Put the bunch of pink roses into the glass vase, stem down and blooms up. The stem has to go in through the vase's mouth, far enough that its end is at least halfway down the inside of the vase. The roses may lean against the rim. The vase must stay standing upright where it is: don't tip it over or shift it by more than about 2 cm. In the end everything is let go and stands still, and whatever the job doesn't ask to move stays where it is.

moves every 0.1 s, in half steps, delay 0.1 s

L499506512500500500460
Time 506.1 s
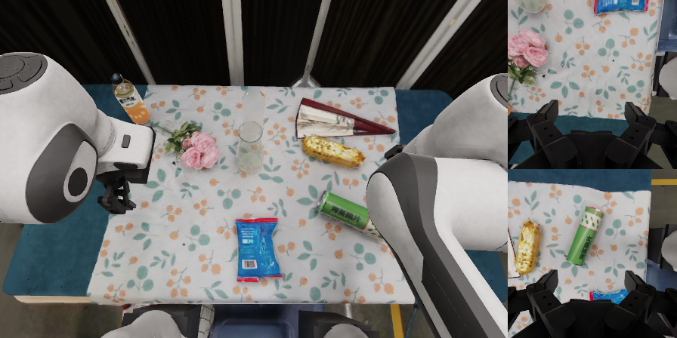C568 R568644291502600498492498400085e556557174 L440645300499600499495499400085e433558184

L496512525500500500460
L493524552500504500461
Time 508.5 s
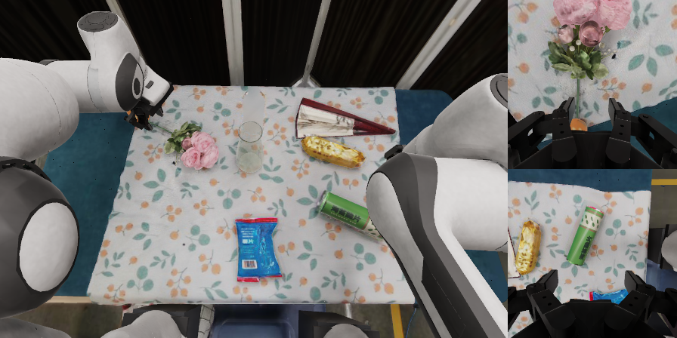C568 R568644291502600498492498400085e556557174 L429684364497600501450500413045e435562261

L502550540499506494500
L503546532501506496500
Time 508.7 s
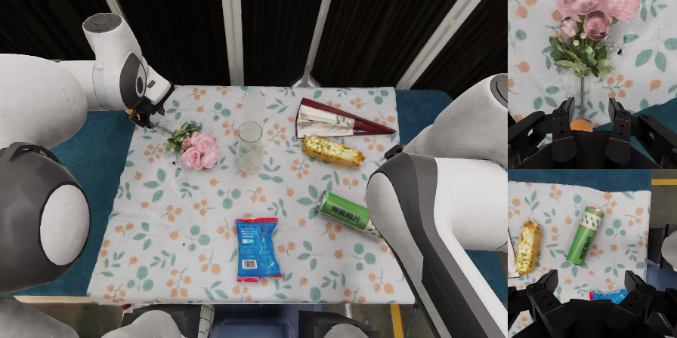C568 R568644291502600498492498400085e556557174 L429687367497600501449499414045e435565265

L504544528501504496500
L506540525501504496500
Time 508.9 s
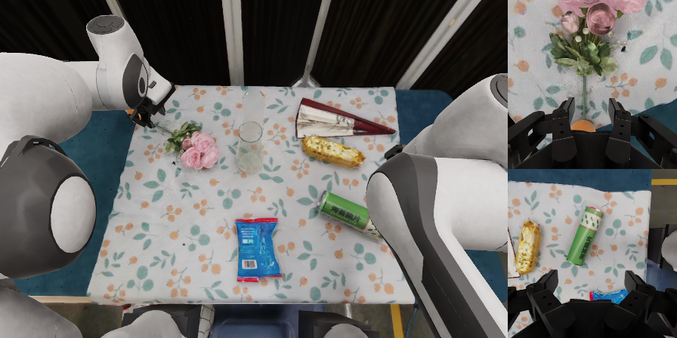C568 R568644291502600498492498400085e556557174 L428690368497600501448499415045e435566267

L506536522499504494500
L505532519500502493500
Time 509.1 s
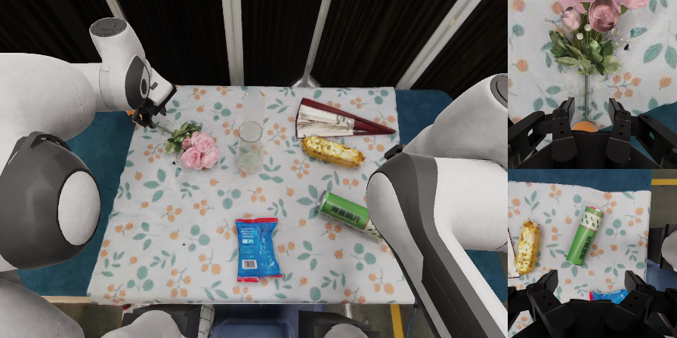C568 R568644291502600498492498400085e556557174 L428692369497600501448499415045e435567268

L505530519500502493500
L505530519502502494500
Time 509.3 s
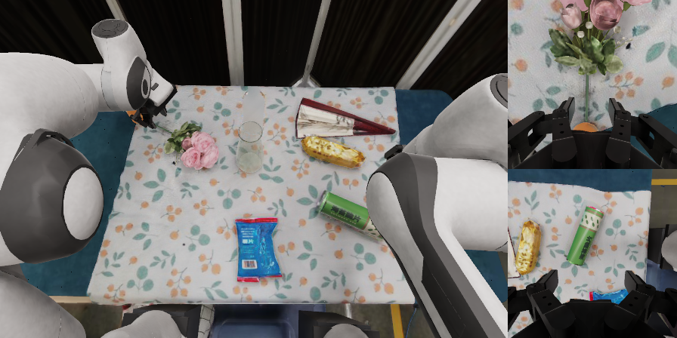C568 R568644291502600498492498400085e556557174 L428693370497600501448499415045e435568270

L507530518501502496500
L508524516499502494500
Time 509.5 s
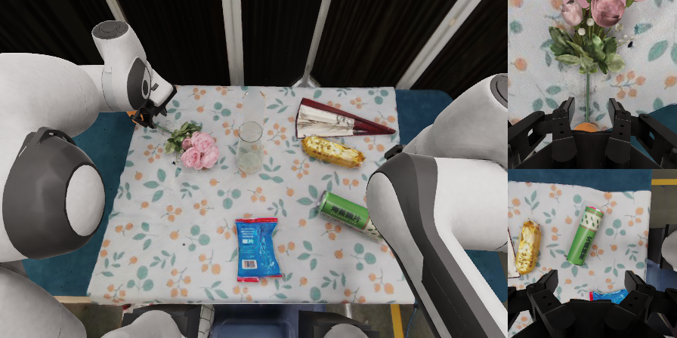C568 R568644291502600498492498400085e556557174 L428695370497600501447499415045e435569270

L507520513499502494500
L509516512499502494500
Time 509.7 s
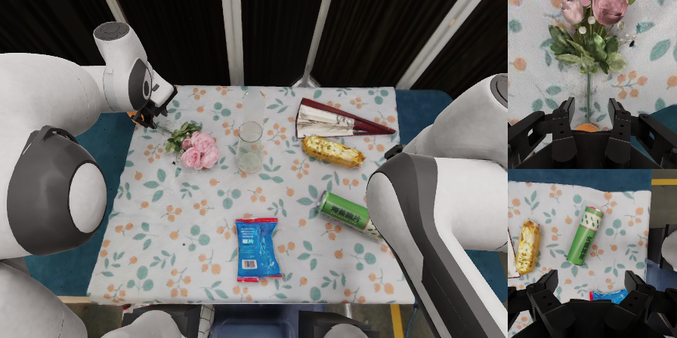C568 R568644291502600498492498400085e556557174 L428695371497600501447499415045e435569271

L508514509500502493500
L508512509500502493500
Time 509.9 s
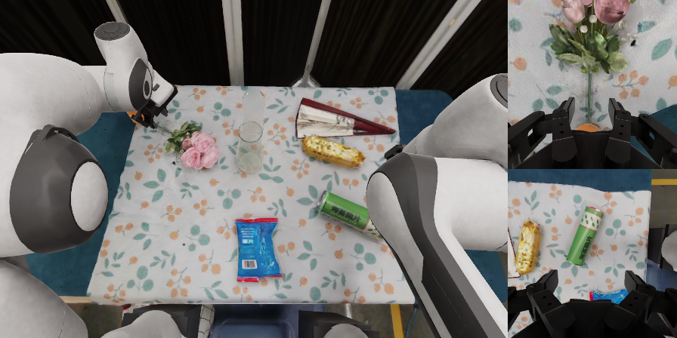C568 R568644291502600498492498400085e556557174 L428695371497600501447499415045e435570271

L508512509499502494500
L505512506
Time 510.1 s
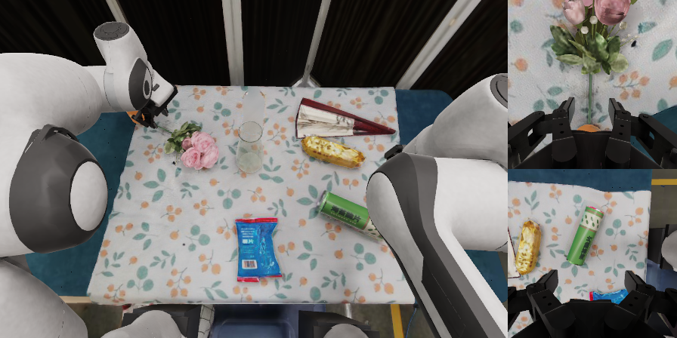C568 R568644291502600498492498400085e556557174 L428696371498600501447500415045e435570272

L504510505
L503506502
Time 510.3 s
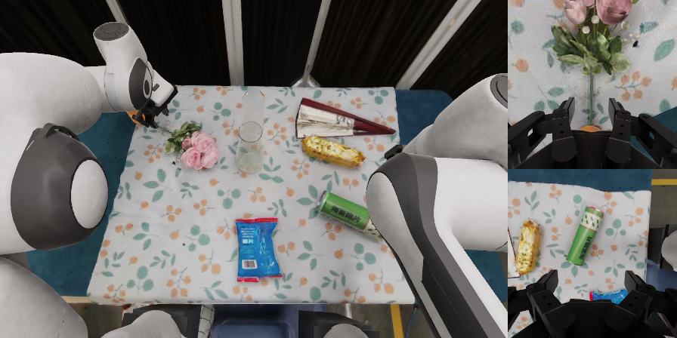C568 R568644291502600498492498400085e556557174 L429697372499600501447500415045e435571272

hold
hold
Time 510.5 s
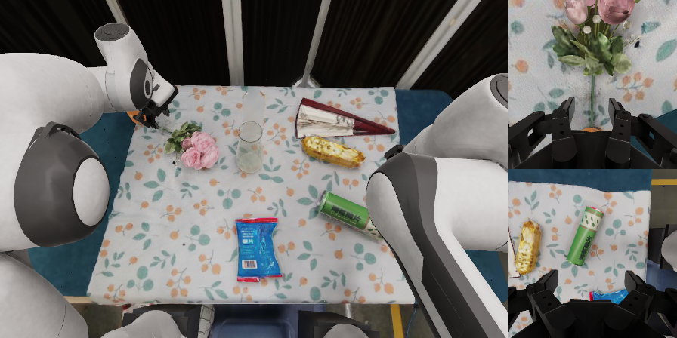C568 R568644291502600498492498400085e556557174 L429698372500600500447500415045e435571273

L500496500
L501496498
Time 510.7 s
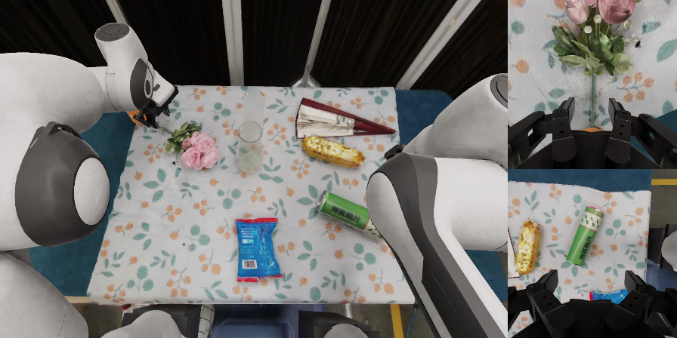C568 R568644291502600498492498400085e556557174 L429697372500600501446500416045e435571273

hold
L500498497
L500498497
L500498497
L500498497
L500498497
L504506495
L506514492
L514532488
L519552485
L519566485
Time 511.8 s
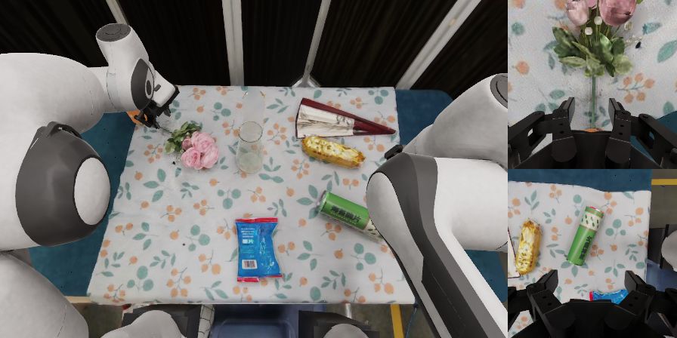C568 R568644291502600498492498400085e556557174 L430699372500600500446500416045e435572274

L518568486
L513556490
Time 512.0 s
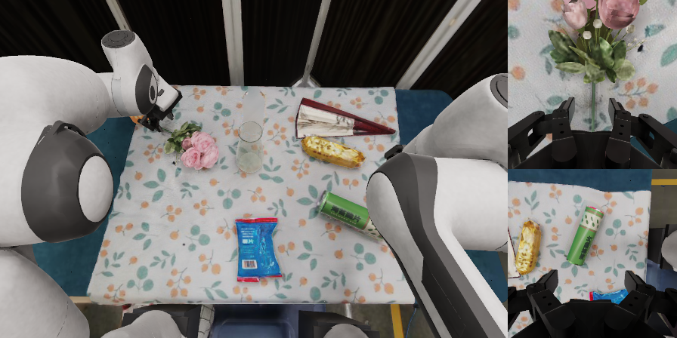C568 R568644291502600498492498400085e556557174 L431704371500600500445500416045e435573275

L510546493
L509536495
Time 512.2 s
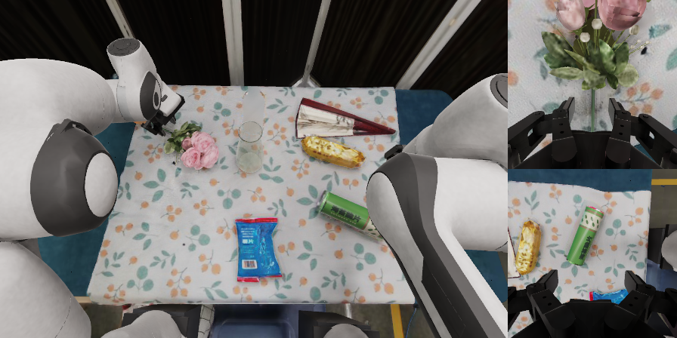C568 R568644291502600498492498400085e556557174 L432708370500600500445500416045e435575277

L508530496
L508524496
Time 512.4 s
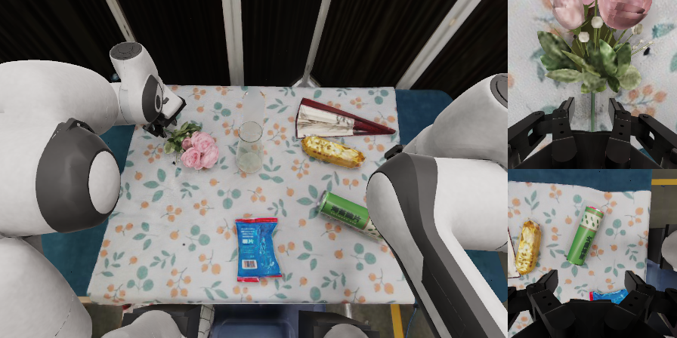C568 R568644291502600498492498400085e556557174 L432710370500600500445500416045e435576278

L508522496
L508524496
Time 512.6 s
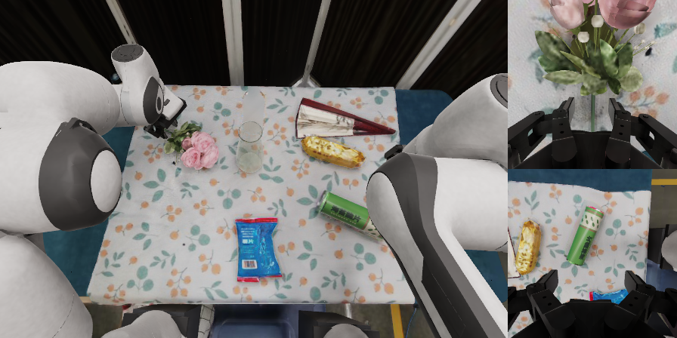C568 R568644291502600498492498400085e556557174 L432711370500600500445500416045e435576278

L507526498
L505526496
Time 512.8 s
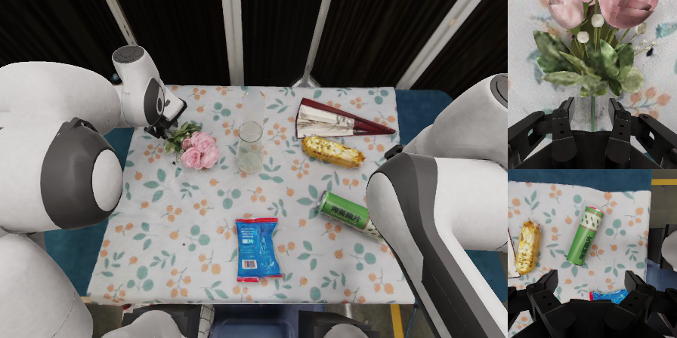C568 R568644291502600498492498400085e556557174 L432712370500600500445500416045e435577278

L505520496502496501495
L505516496502496501495
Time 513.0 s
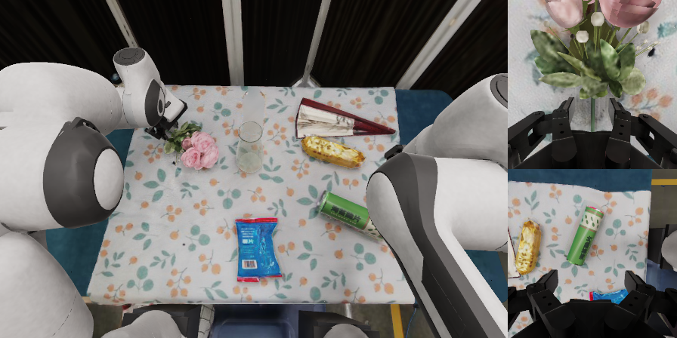C568 R568644291502600498492498400085e556557174 L432713370500600500445500416045e435577279

L506510499502496501488
L506508499503496502493
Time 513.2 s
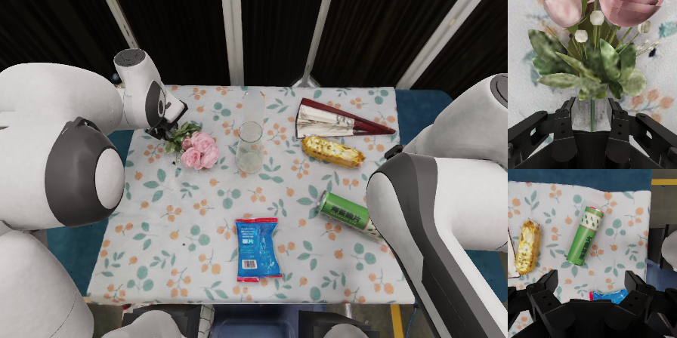C568 R568644291502600498492498400085e556557174 L432713370500600500445500416040e435577279

L506508499503496502487
L507508498502496501493
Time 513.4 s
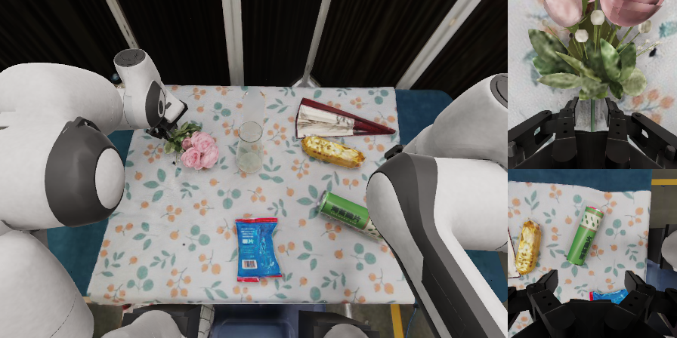C568 R568644291502600498492498400085e556557174 L432713370500600501446500416033e435577279

L505508496502498501486
L502508497502498501491
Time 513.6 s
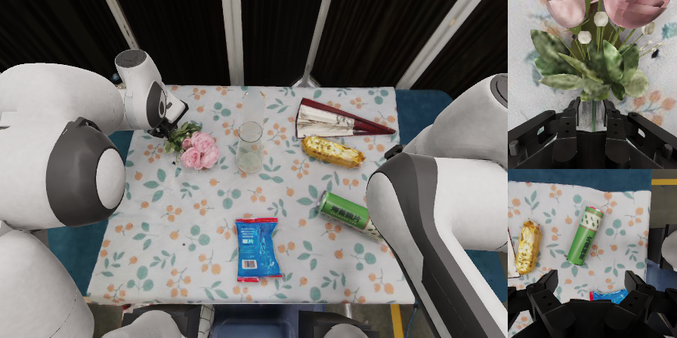C568 R568644291502600498492498400085e556557174 L433714370500600501446501416026e436578279

L500504497502498501474
L497502498500500500482
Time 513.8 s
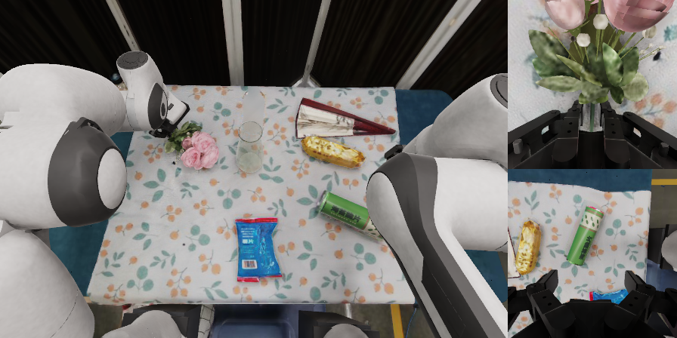C568 R568644291502600498492498400085e556557174 L434715370500600501447501415018e436578279

L496500499500500500482
L496498499500500500493
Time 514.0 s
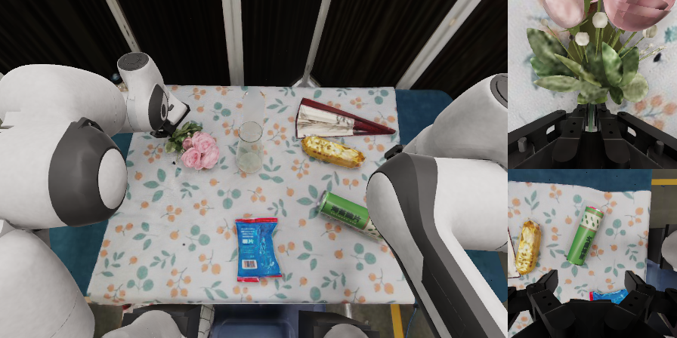C568 R568644291502600498492498400085e556557174 L434715370500600501447501415006e436578279

L496498499500500500494
L496498499500500500494
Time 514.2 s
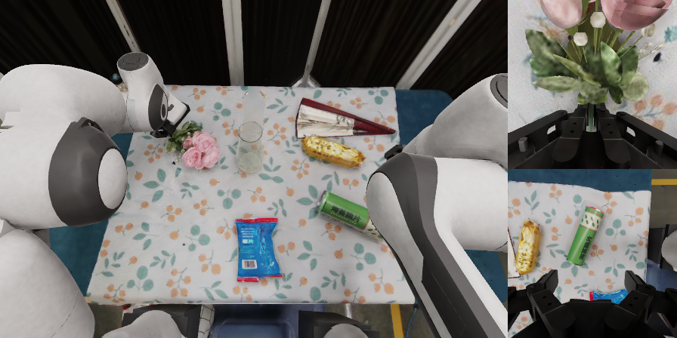C568 R568644291502600498492498400085e556557174 L433715370500600501447501415006e436578279

L497498500500500500494
hold
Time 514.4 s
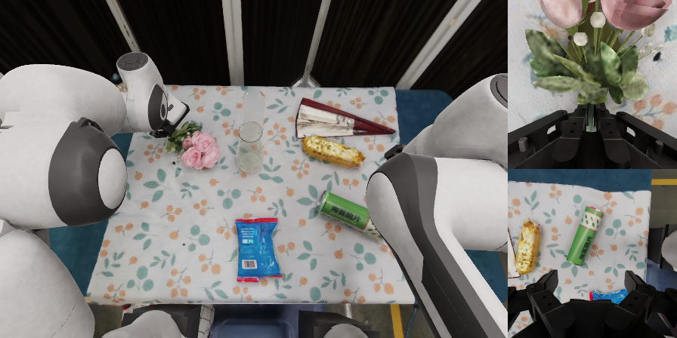C568 R568644291502600498492498400085e556557174 L433715370500600501447501415006e436578279

hold
hold
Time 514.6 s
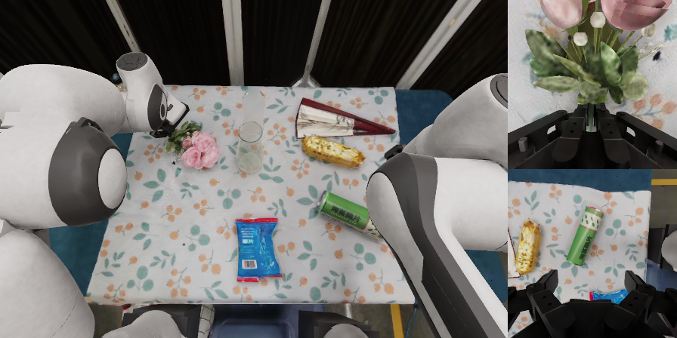C568 R568644291502600498492498400085e556557174 L433715370500600501447501415006e436578279

hold
L503484500
L505470496
L512430494497500498494
L519394489495500494494
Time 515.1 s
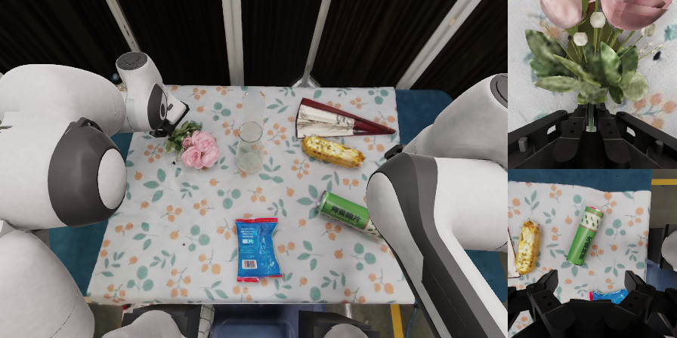C568 R568644291502600498492498400085e556557174 L433713370500600502447502415006e436577278

L527362478488498483494
L535342474482496474494
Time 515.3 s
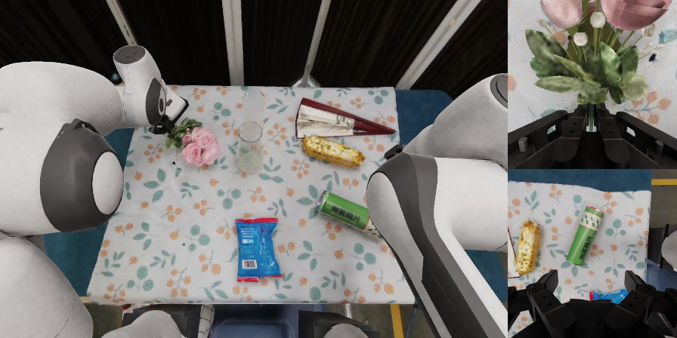C568 R568644291502600498492498400085e556557174 L435705370502600500448501414006e436573275

L538344474478496466494
L537354478476494459494
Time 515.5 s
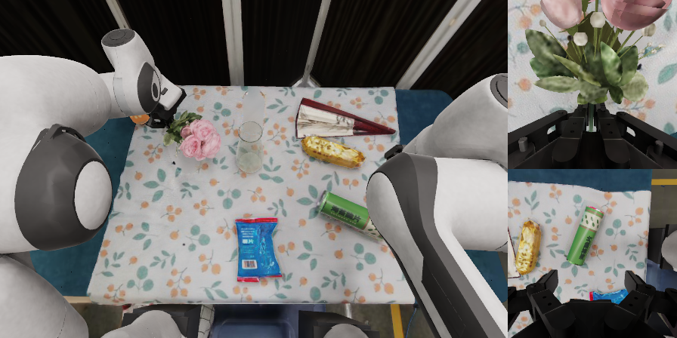C568 R568644291502600498492498400085e556557174 L438693367510599495450501413006e435569270

L537370481476494456494
L538382484476494456494
